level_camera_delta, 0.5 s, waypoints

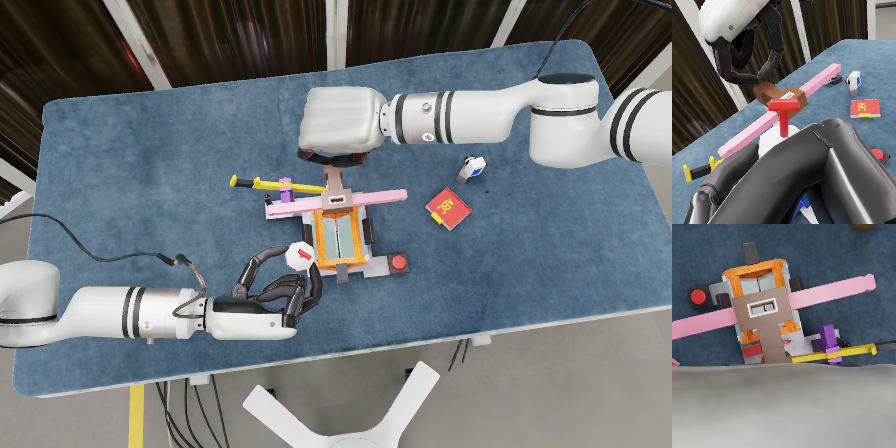R -8 548 304, -11 96 -24, -99 -8 12, 0, tips -13 101 97, -33 106 129, -30 86 77, -42 86 60, -61 81 54. L -49 541 159, 41 30 86, 82 30 -49, 35, tips 11 91 115, 33 121 142, 31 83 84, 45 84 67, 61 81 58. Camera 760, 0 93 36, 100 0 0

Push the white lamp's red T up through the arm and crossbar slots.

R500503504501501498500i500500500r500500500 L523541523491461483465t500500500i500500500
